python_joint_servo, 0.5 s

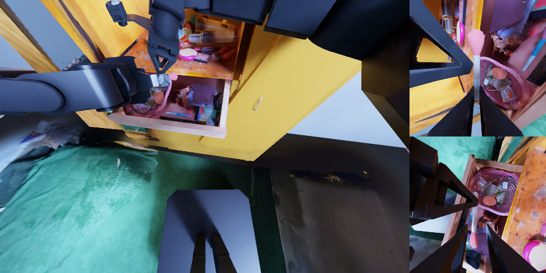R joints -94 2 88 -71 -90 30 66, 562 155 55, 1 42 -91, 99 14 8, 34. L joints 98 -57 -117 131 19 12 -63, 545 204 31, 88 -7 -47, -47 -7 -88, 9. Torso joints 100. Base. Camera 217 26 247, 50 0 -87, 0 -100 0
right.servo_j([-1.635, 0.042, 1.543, -1.237, -1.563, 0.517, 1.156])
right.gripper.move(0.034)
left.servo_j([1.715, -1.003, -2.049, 2.280, 0.327, 0.211, -1.098])
left.gripper.move(0.009)
torso.move(0.100)
base.move(0.000, 0.000, 0.000)

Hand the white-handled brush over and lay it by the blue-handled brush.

right.servo_j([-1.610, 0.025, 1.557, -1.237, -1.535, 0.503, 1.134])
left.gripper.move(0.000)
